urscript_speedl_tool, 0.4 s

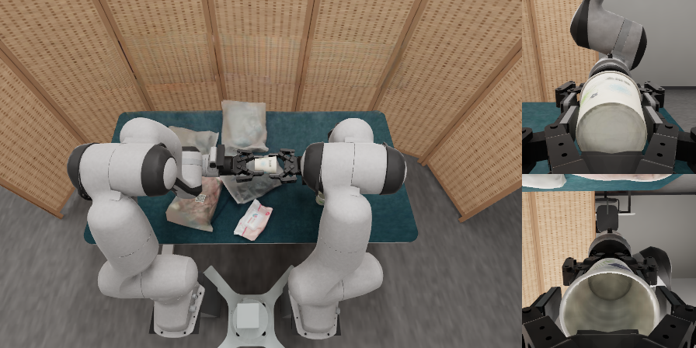R 47 935 548, -100 -1 -1, 1 0 -100, 81. L 6 931 546, 100 0 1, 1 0 -100, 56. Camera 1141, 1 88 48, 100 -1 0

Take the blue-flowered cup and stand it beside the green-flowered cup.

speedl(in_tool([0.003, -0.002, 0.002, -0.01, 0.00, 0.00]), a=5) # right
rq_move(54) # right
speedl(in_tool([0.001, -0.001, -0.001, 0.00, 0.00, 0.00]), a=5) # left
rq_move(87) # left
